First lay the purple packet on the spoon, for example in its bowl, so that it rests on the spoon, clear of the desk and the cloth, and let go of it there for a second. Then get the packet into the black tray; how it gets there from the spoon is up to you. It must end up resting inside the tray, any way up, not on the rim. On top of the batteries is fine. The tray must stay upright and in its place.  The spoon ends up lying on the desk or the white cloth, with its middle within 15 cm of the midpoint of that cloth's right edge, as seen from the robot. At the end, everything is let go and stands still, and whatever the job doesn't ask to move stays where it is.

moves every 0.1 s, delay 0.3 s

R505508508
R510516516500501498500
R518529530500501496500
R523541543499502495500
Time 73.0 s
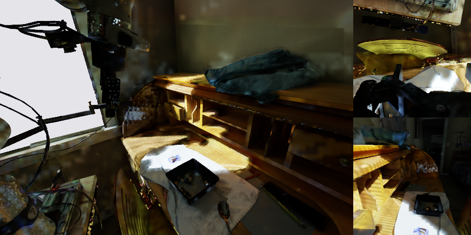C523 R450532341471596502452484586084e360457295

R526550552499503495500
R529556556499503495500
R531557557499503495500
R532558557499504495500
R532557557500504495500
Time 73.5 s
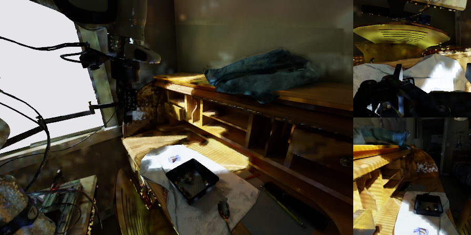C523 R458543352477597502451487587084e368455299

R532555558500504495500
R533554559500504496500
R535554559500504495500
R535557556499503495500
R535561554498503494500
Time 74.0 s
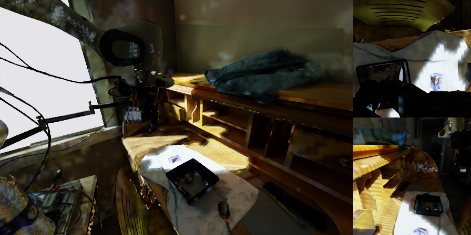C523 R469565372485599501453492588084e386454310

R534565551498503494500
R532568549498503494500
R529569544499503494500
R527569540499503495500
R522561532499503495500
